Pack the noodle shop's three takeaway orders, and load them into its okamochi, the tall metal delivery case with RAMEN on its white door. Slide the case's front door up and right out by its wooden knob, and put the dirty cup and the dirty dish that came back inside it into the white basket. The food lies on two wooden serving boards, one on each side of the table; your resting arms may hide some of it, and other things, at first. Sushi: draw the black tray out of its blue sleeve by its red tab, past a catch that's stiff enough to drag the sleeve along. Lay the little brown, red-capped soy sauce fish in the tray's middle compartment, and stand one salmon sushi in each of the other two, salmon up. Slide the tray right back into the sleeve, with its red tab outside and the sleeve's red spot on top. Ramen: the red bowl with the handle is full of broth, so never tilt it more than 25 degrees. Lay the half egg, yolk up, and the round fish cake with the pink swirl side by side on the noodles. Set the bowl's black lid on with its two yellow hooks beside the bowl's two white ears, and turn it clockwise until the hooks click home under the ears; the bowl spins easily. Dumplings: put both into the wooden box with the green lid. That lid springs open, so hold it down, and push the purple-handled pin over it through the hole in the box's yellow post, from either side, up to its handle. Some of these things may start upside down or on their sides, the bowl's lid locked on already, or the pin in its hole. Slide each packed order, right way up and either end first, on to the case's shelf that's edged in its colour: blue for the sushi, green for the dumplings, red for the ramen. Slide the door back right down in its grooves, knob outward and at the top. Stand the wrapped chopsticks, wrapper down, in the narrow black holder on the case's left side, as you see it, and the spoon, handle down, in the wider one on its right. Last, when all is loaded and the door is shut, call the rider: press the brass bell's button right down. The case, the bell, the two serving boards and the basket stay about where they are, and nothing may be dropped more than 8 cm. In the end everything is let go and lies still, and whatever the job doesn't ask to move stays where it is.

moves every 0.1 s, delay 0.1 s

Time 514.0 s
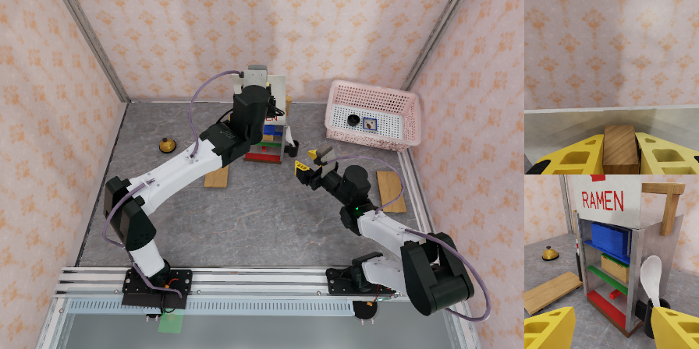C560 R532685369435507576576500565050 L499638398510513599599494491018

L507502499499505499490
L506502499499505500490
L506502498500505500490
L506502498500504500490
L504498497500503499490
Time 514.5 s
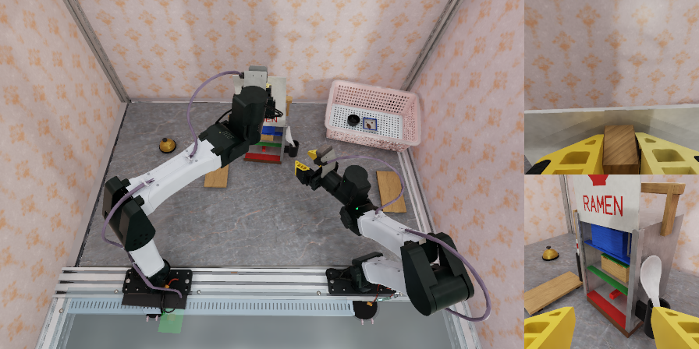C560 R532685369435507576576500565050 L500640399513514598599496488018

L502495497501502498490
L502495497501502498490
L502495497501502498490
L502496497
L502496497
L502496497
L502496497
L502496497
L502496497
L502496497
L502496497
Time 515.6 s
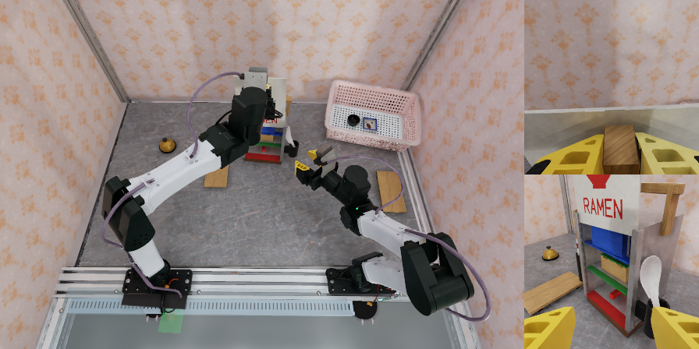C560 R532685369435507576576500565050 L500640398513514598599495487018

L502496498
L502496498
L501496498
L504498497500501500508
L506501497
L507503497501500501500
L508504497501500502500
L510506498
L510508499501499503500
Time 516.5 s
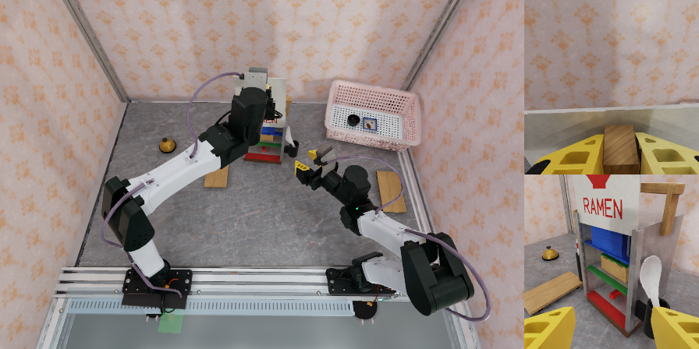C560 R532685369435507576576500565050 L500640398513514598599496487018

L510509500501499504500
L511511500501498504500
L510510500500498504500
L510510501500498503500
L509509502
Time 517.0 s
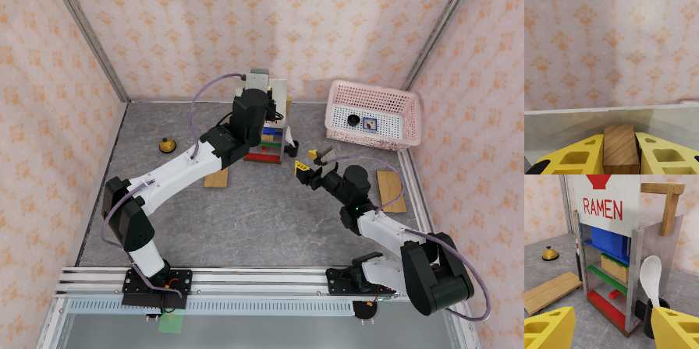C560 R532685369435507576576500565050 L501640398513514598599498487018

L509510502
L509510502
L509510502
L508512502
L506512503
L502509503
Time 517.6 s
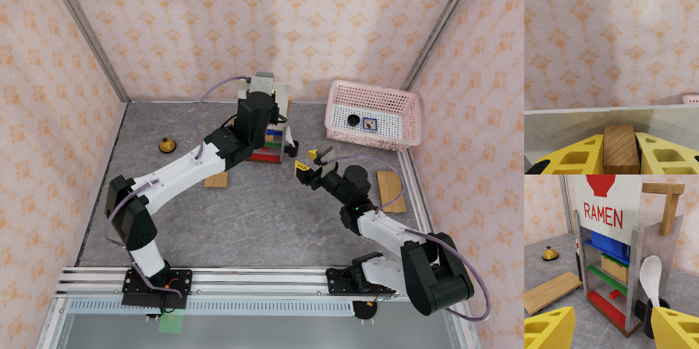C560 R532685369435507576576500565050 L503644397512516598599503487018

L499507503501499497500
L499511503501499497500
L499514503501499497500
L500518503501499497500
L499520503501499496500
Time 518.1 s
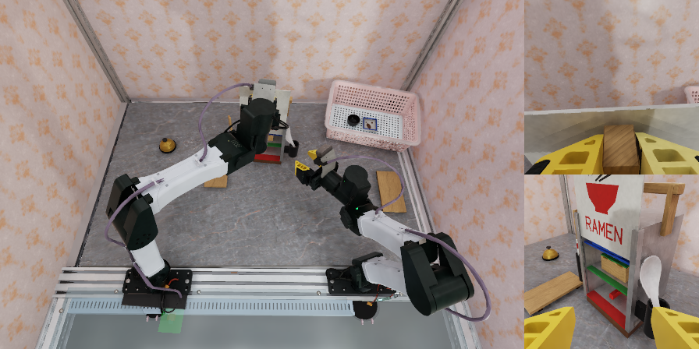C560 R532685369435507576576500565050 L503650397512517598599505487018

L499521503502499496500
L500524503501499496500
L500526503501500497500
L501527503
L501533503
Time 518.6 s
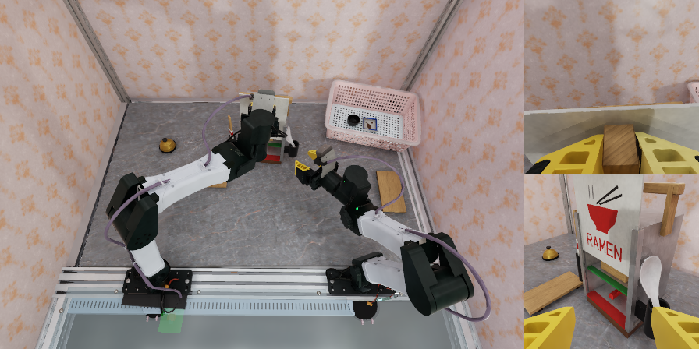C560 R532685369435507576576500565050 L503657397511514598599503488018

L501538503
L501543504
L502547504497500500500
L502549504497500500500
L501538504
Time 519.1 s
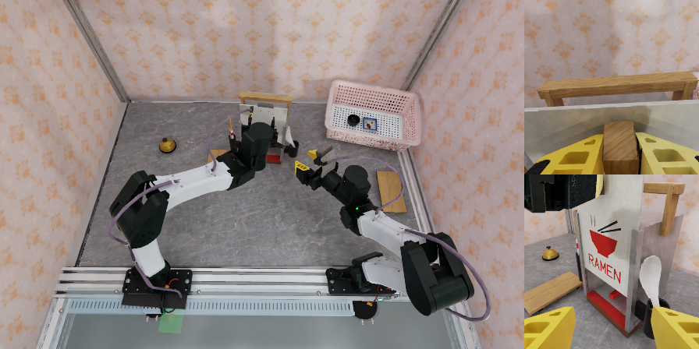C560 R532685369435507576576500565050 L503671397511516598599504488019

L501523504500500497500
L501519504501500496500
L501517503501501496500
L501518503501501496500
L501514504501500496500
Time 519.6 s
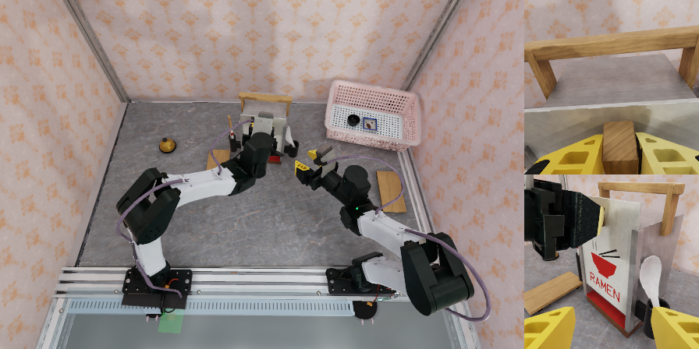C560 R532685369435507576576500565050 L502679397511517598599505488019

L501513504502500496500
L501512504502500495500
L501511503502500495500
L501507503502500495500
L501505503502500495500
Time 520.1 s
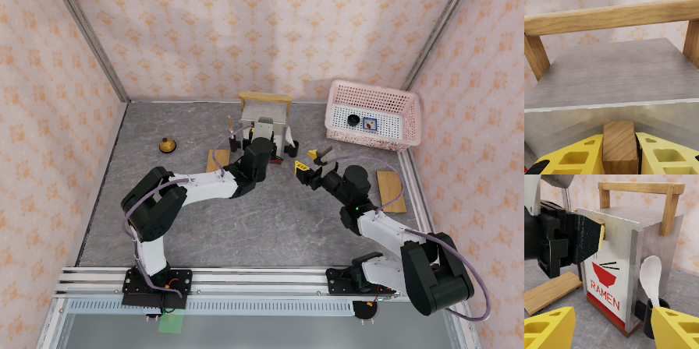C560 R532685369435507576576500565050 L502684397511518598599505488019

L501506503503500494500
L501507503503500494500
L501505503502500494500
L501501503502500495500
L501501503502500495500
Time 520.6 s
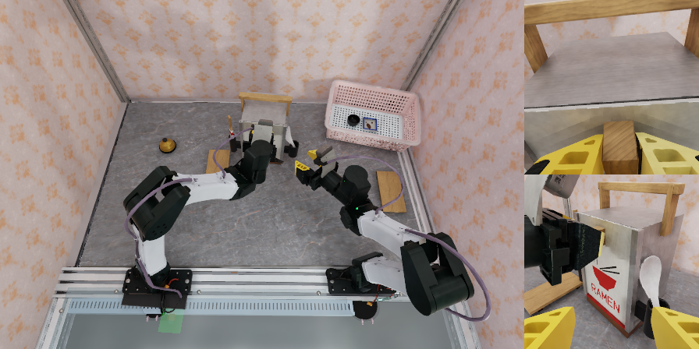C560 R532685369435507576576500565050 L502686397511517598599505488019

L501501503502501495500
L501501503502500495500
L501501503501500495500
L501501503501500496500
L501501503500501496500
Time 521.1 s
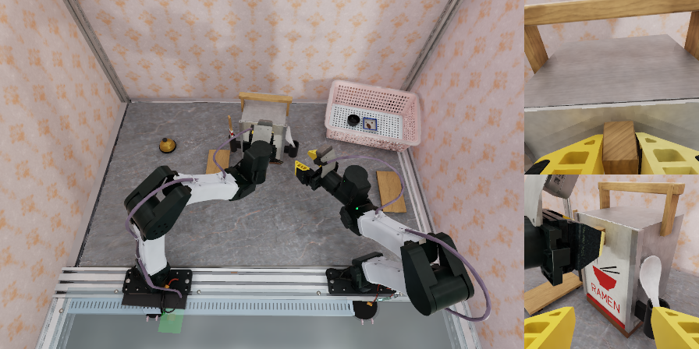C560 R532685369435507576576500565050 L502686398511515598599503489018

L501501502500501497500
L501501502
L500501502
L501501502
L501501502
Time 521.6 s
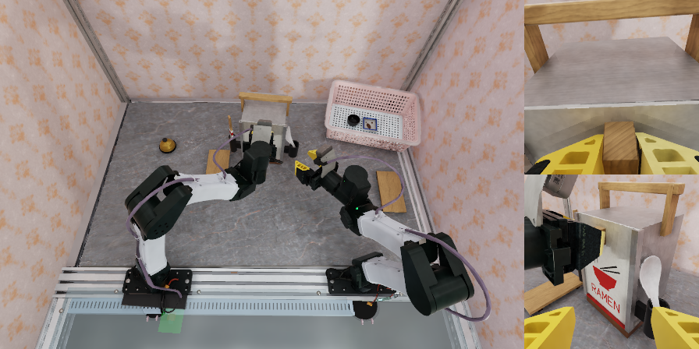C560 R532685369435507576576500565050 L502686398511515598599502489018

L500501502
L501501502
L501501502
L501501502
L501501502
L501501502500501500532
L500501502500501500532
L501498500500500499518
L502489498
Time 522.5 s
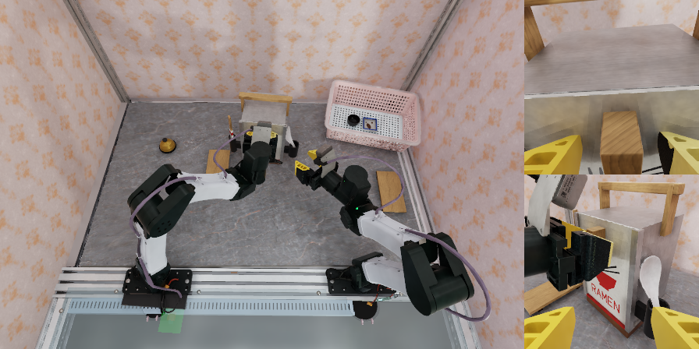C560 R532685369435507576576500565050 L502689399511517598599503489049

L502488498502500498500
L502488498
L501487492502500497500
L500486486502499497500
L498485476502499497500
L496484466
L495484465
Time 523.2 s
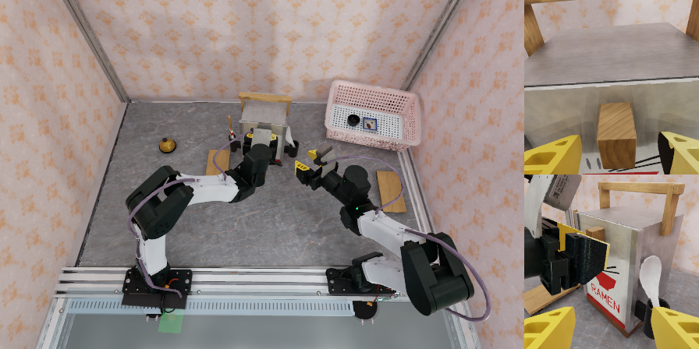C560 R532685369435507576576500565050 L503688394512517598599502487049

L494484469502498498500
L493487481
L493491489
L493494494
L494496495
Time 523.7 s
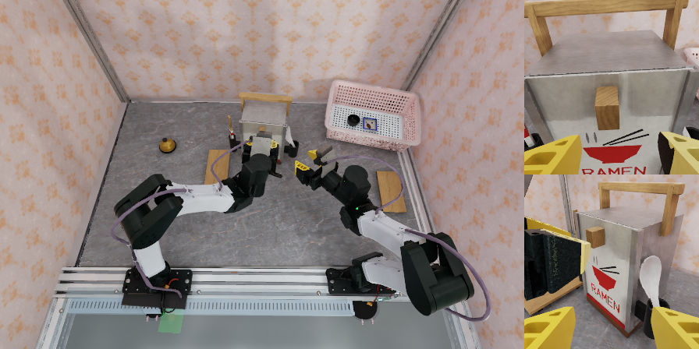C560 R532685369435507576576500565050 L503685387513515598599501487049

L494496495
L495496495
L496495496
L497496497
L498498499
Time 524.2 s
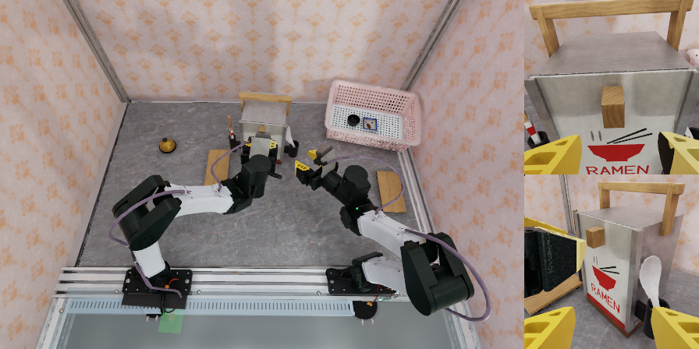C560 R532685369435507576576500565050 L502684386511514598599500489049

hold
L494509499495501502495
L489516499490502504495
L476518497484503504495
L467517496480504504495
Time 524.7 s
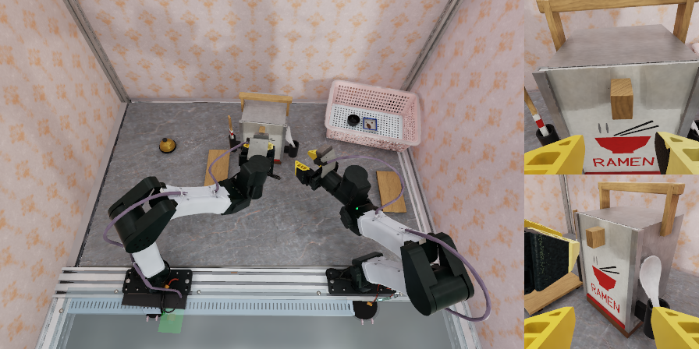C560 R532685369435507576576500565050 L499686384511521597599503488044

L469515497483503503495
L468515496482503503495
L468518495480504503495
L464519495479504503495
L460514494479504502495
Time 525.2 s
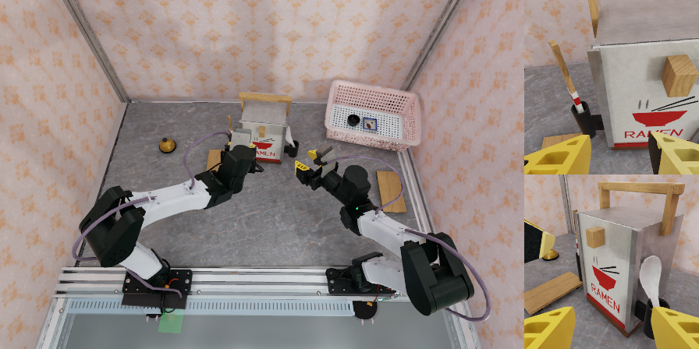C560 R532685369435507576576500565050 L483687384509540591599503488035

L461512492478505502495
L465511492479505502495
L465508495480505501495
L466502498481505500495
L469496501484505499495
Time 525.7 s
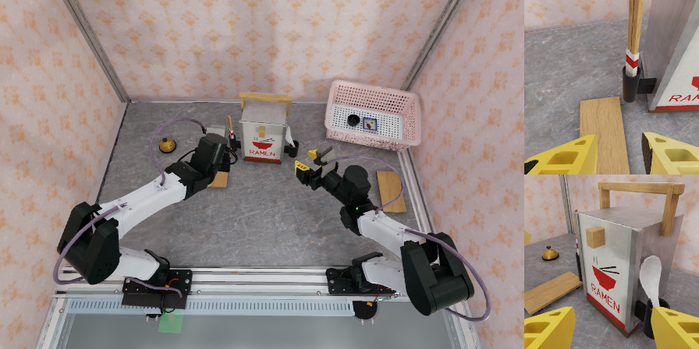C560 R532685369435507576576500565050 L464691382507561579599503490027

L470497506485506499495
L471501511486506499495
L471504515486506499495
L473511519485506500495
L475519522484506500495
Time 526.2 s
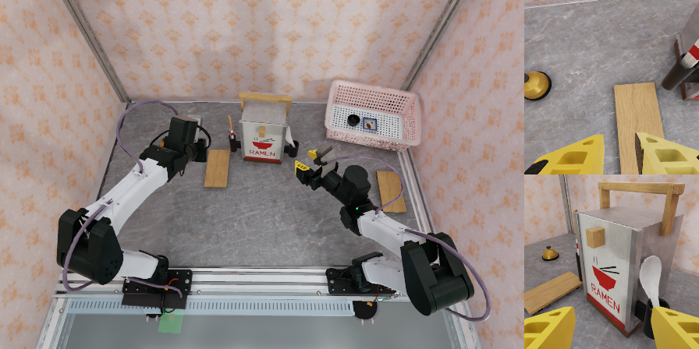C560 R532685369435507576576500565050 L448690387505572569600501493018

L475522524484506500495
L475523524485506500495
L474522524485506500495
L474521524485506500495
L473522524484505499495
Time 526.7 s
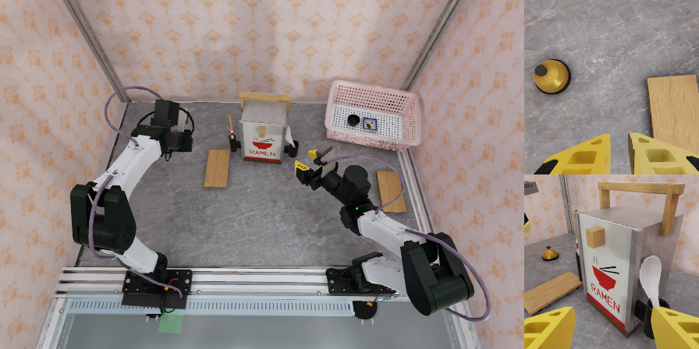C560 R532685369435507576576500565050 L435698396502584554600502493009

L472524522483505499495
L472526519483505498495
L472527519483504498500
L471527519483504498500
L471526520483504498500
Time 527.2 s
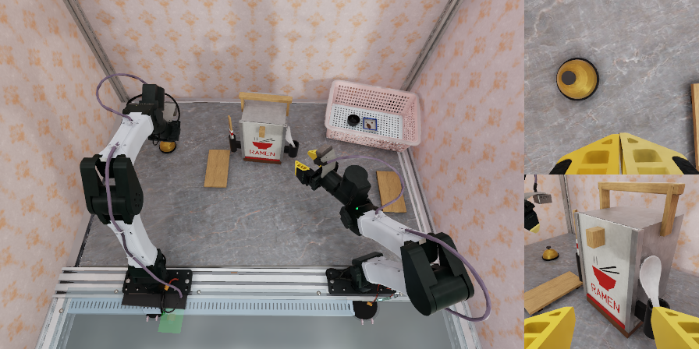C560 R532685369435507576576500565050 L422704406500592540600502494000

L472527521485503498500
L474527520487503497500
L478527517489502497500
L485524511490503497500
L491525507493503497500
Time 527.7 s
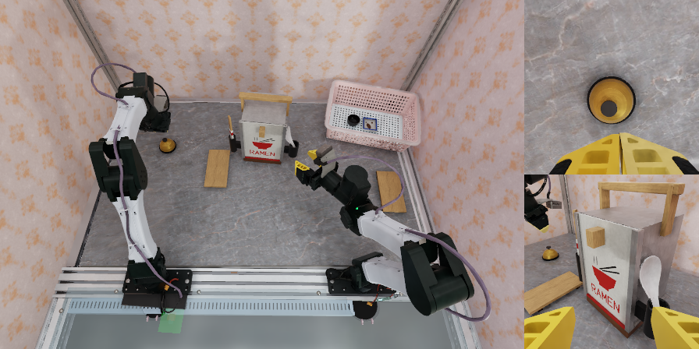C560 R532685369435507576576500565050 L411710417498595531600504495000

L495526505495503497500
L495527506497502497500
L495527506497502497500
L495528505497501497500
L496528504497502497500
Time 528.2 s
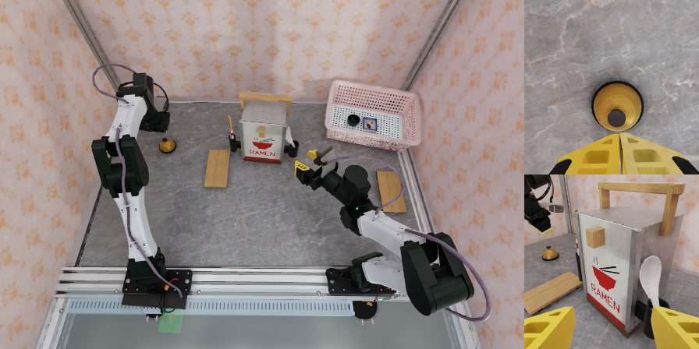C560 R532685369435507576576500565050 L410713418498596529600503495000

L497528503497502497500
L497530502497502496500
L497532501496502496500
L497530502497502496500
L498527503497502497500
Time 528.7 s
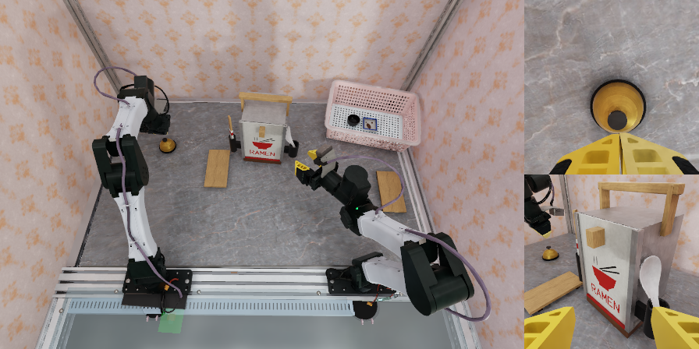C560 R532685369435507576576500565050 L410716417498596528600503495000

L498525503498502497500
L498523503498502497500
L498523503498502496500
L498520504498502497500
L499518503498501497500
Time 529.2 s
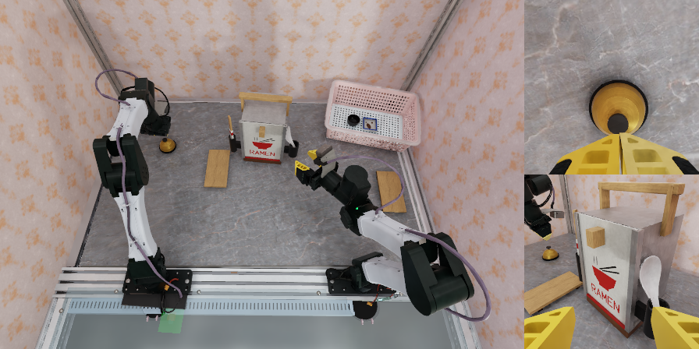C560 R532685369435507576576500565050 L410719417499596527600502494000

L500511502
L501502502
L501497502
L500497502
L499497501
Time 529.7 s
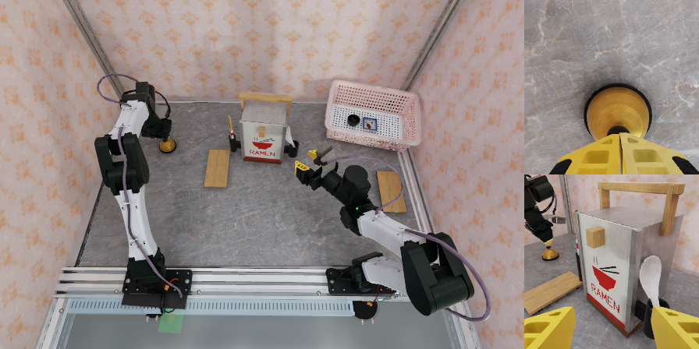C560 R532685369435507576576500565050 L410723418502597525600500493000

L499497500
L499497501
L500497501
L500497501
L500497501
L500497500
L501498501
L502499502501500500500
L502501501
L503503501
L503506500
L503508499
L503511498
L504512497
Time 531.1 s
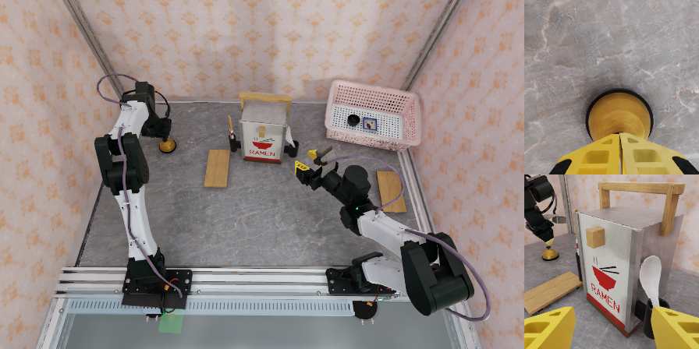C560 R532685369435507576576500565050 L410723419501596527600500493000

L504512497
L504513496
L504513495
L504514495498501500500
L504512495
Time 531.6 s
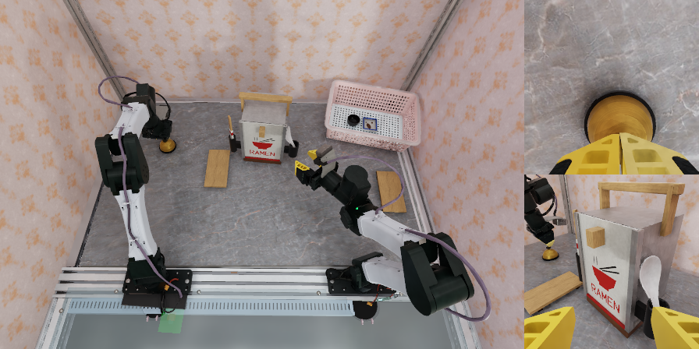C560 R532685369435507576576500565050 L410725419501596527600500493000

L504510495
L504510495
L504510494
L504510494
L504510494
L503509494
L502508494
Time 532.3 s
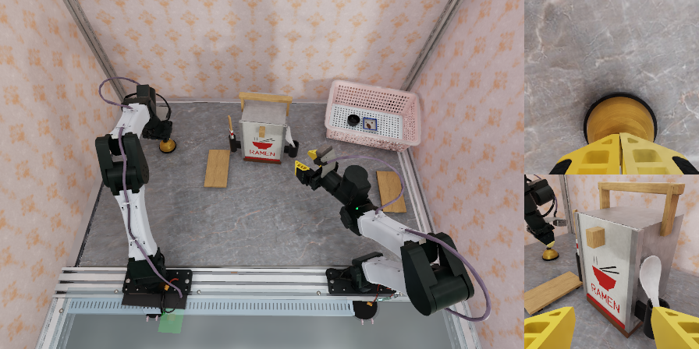C560 R532685369435507576576500565050 L410726419501596528600501493000

L502508494
L502508494497500500500
L501508494497500500500
L501508494497500500500
L501508494497500500500
L501508494497500500500
L501508494497500500500
L501508494497500500500
L501508494497500500500
L501503490495500499500
L502498486493500499500
L501485485493500499500
L501472485493500499500
L500459485495500499500
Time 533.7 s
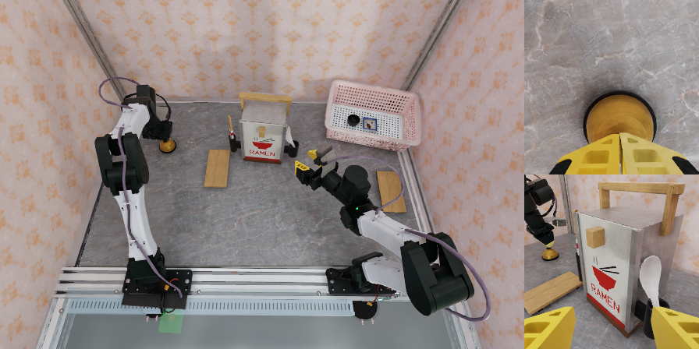C560 R532685369435507576576500565050 L410724418502597526600500493000

L500450486497500499500
L500450489500500500500
L499449492502500500500
L499457494
L499462495503500500500
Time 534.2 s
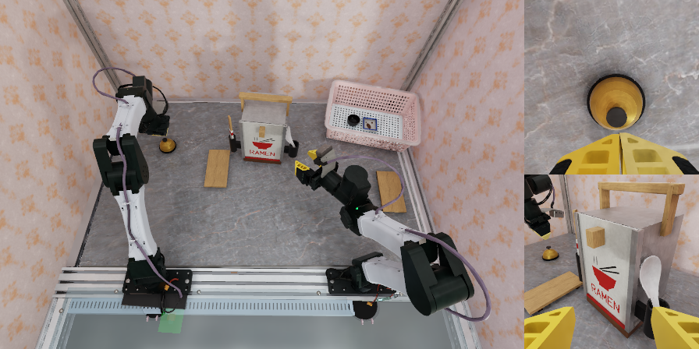C560 R532685369435507576576500565050 L410715416502597523600500493000

L499468495503500500500
L499471495503500500500
L498471497504500500500
L498470497504500500500
L498472499504500500500
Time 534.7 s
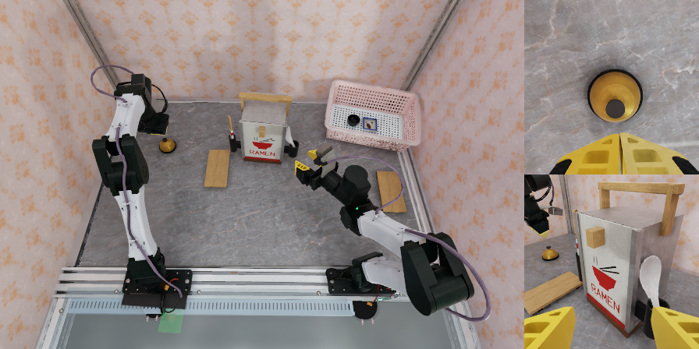C560 R532685369435507576576500565050 L410712415502597523600500493000

L499479500504500500500
L500491499
L501503498
L500508499
L500509499
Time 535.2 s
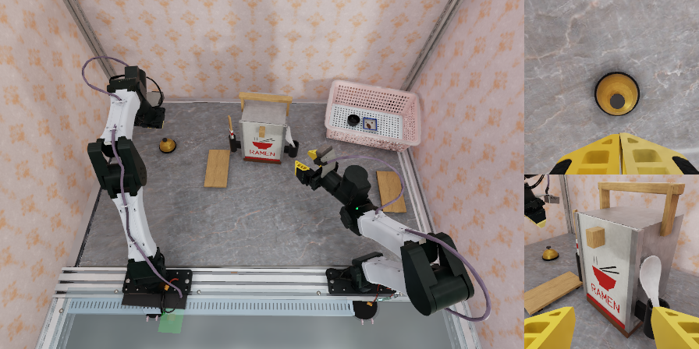C560 R532685369435507576576500565050 L410705415502596528600500493000

L500509499
L500509499
L500509499
L500508499
L500506500
L500504501
L500503501
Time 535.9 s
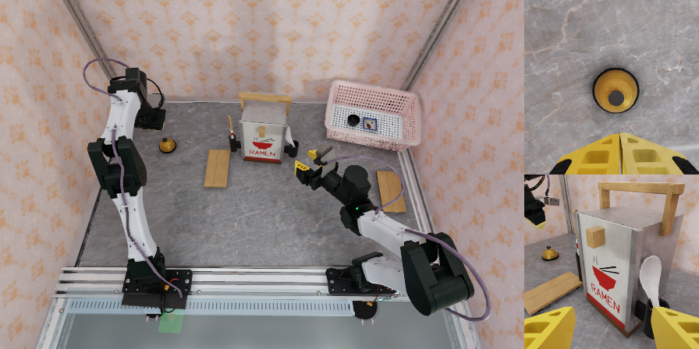C560 R532685369435507576576500565050 L410706414502597526600500493000

L500503501
L500503501499499500540
L500503501499499500540
L500503501499499500540
L500502501500499500540
L500501502500499500540
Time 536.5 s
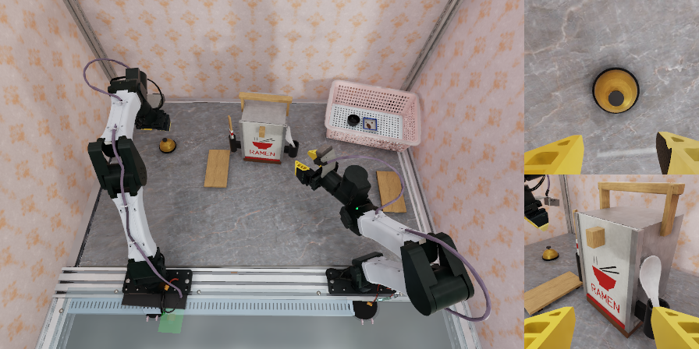C560 R532685369435507576576500565050 L410707414502597526600500493065

L500500502500500500527
L500500501500500500511
L500498502
L500496502
L499496502
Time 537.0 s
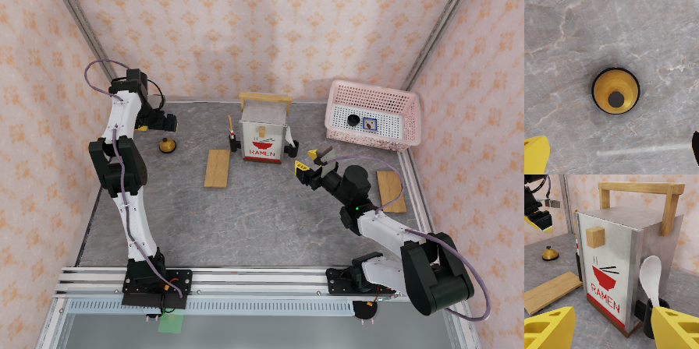C560 R532685369435507576576500565050 L410708415502597525600500493092

L499498501
L500498500
hold
hold
hold
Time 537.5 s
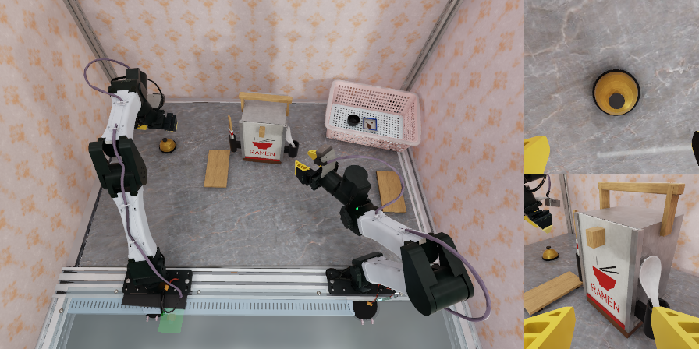C560 R532685369435507576576500565050 L410707415502597526600500493092

hold
hold
hold
hold
hold
